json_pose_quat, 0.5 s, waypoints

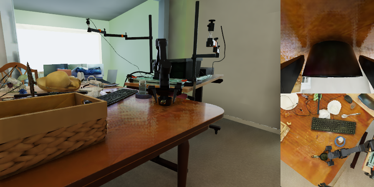R 474 344 19, 60 38 -71, -53 85 0, 85. Camera 1253 781 229, -78 -60 -19, -61 79 0
{"arm": {"position": [0.474, 0.344, 0.019], "rotation": [0.367, -0.254, 0.888, 0.107], "gripper": 0.085}}

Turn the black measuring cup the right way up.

{"arm": {"position": [0.474, 0.342, 0.044], "rotation": [0.368, -0.254, 0.888, 0.108]}}
